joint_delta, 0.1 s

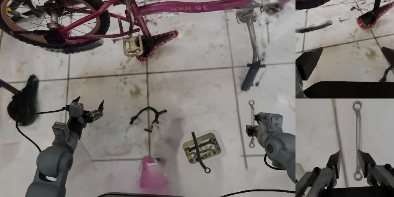R joints -42 18 -44 89 92 -17 17, 343 -452 85, 32 -1 -95, -3 -100 1, 32. L joints 91 -76 -29 -116 -10 30 2, 429 215 247, 82 -12 -56, -15 -99 -1, 101. Camera 230 -118 1084, 23 12 -97, 3 -99 -12

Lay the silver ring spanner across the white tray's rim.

R502513501466498508480501
